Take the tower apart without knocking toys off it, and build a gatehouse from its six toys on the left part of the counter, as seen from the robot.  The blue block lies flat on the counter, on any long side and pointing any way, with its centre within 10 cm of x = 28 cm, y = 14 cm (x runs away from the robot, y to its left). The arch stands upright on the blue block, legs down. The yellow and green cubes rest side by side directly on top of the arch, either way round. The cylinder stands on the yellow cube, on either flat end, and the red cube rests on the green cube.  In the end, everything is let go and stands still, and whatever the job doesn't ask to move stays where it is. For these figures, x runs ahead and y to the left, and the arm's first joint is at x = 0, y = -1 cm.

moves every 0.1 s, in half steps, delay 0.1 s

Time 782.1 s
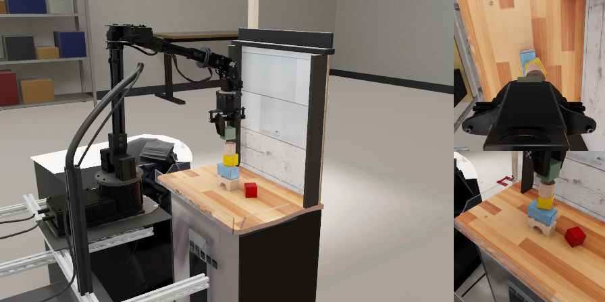C518 R502583525500600498411499455029

R483510453501518497490
R488520462501516497490
R485538459501520497490
R481546453500522500490
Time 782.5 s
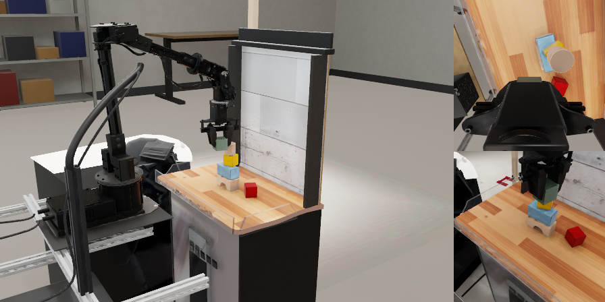C518 R497588516499600498406499466029

R490550468500520500490
R495560478500518500490
R495566483499518503490
R494546487497514505490
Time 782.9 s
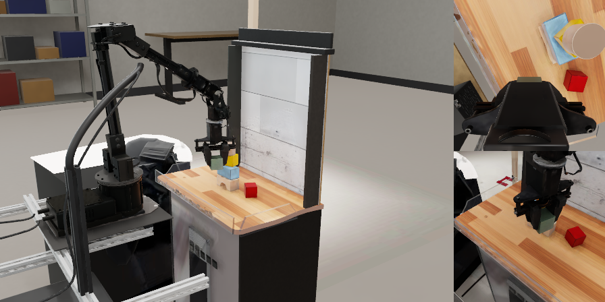C518 R495600510501600500402501480029

R498540492497510503490
R501540496500510500490
R498540494499510503490
R499530496499510503490
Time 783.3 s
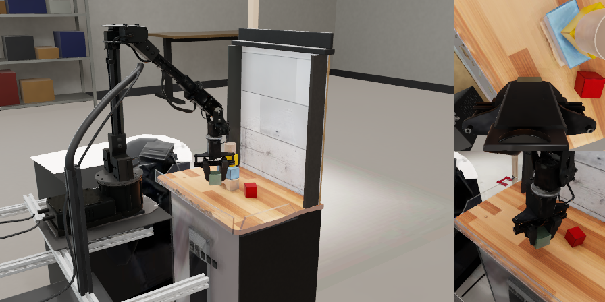C518 R495607510501600499401501486029

R499524496501508502490
R499516498
R501514497
R500514500
